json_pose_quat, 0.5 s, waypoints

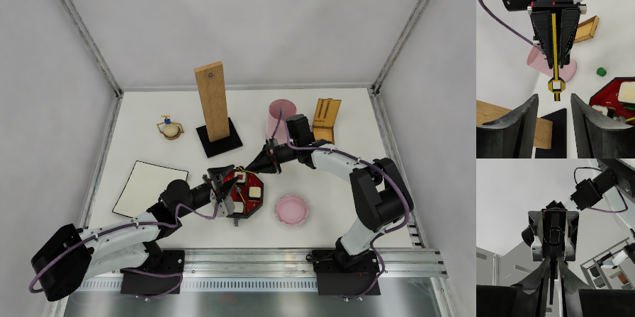R 234 -11 215, -17 96 -22, -57 -28 -77, 6. L 216 42 213, 47 -88 -3, -58 -28 -76, 36. Camera -160 2 970, 49 3 -87, 0 -100 -3
{"right": {"position": [0.234, -0.011, 0.215], "rotation": [0.569, -0.759, 0.187, 0.255], "gripper": 0.006}, "left": {"position": [0.216, 0.042, 0.213], "rotation": [0.072, 0.404, -0.594, 0.692], "gripper": 0.036}}

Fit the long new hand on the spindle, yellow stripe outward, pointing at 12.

{"right": {"rotation": [0.568, -0.759, 0.187, 0.255], "gripper": 0.000}, "left": {"position": [0.217, 0.039, 0.212], "rotation": [0.082, 0.413, -0.590, 0.689]}}
